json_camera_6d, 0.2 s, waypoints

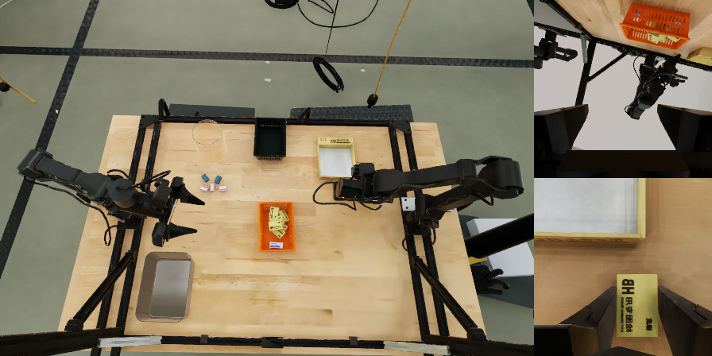R 300 36 1054, 0 -5 100, 100 -2 0, 26. L -185 102 836, 96 24 12, 12 -78 62, 80. Camera 1009, 0 -40 -92
{"right": {"position": [0.300, 0.036, 1.054], "rotation": [-0.020, -0.998, -0.053, 1.000, -0.019, -0.003], "gripper": 0.026}, "left": {"position": [-0.185, 0.102, 0.836], "rotation": [-0.245, 0.580, 0.777, 0.115, -0.778, 0.617], "gripper": 0.080}}

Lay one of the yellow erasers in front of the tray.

{"right": {"position": [0.300, 0.037, 1.057], "rotation": [-0.023, -0.998, -0.053, 1.000, -0.022, -0.008], "gripper": 0.000}, "left": {"position": [-0.185, 0.102, 0.836], "rotation": [-0.245, 0.580, 0.777, 0.116, -0.778, 0.617], "gripper": 0.080}}
